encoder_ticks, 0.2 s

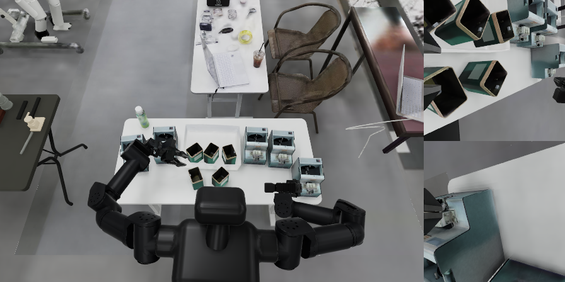R joints -44 -71 95 -128 71 81 87, 331 -417 148, 30 -54 -79, 94 3 33, 2. L joints -35 53 -46 -88 24 5 -72, 442 182 193, -8 -78 -62, -99 10 0, 39. Camera -109 6 1426, 48 3 -88, 4 -100 -1
1551,1240,3133,588,2861,2969,3034,2,1654,2652,1528,1052,2317,2108,1231,39

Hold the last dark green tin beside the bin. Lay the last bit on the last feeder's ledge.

1581,1221,3100,611,2764,2970,2934,0,1654,2652,1528,1052,2317,2108,1231,40
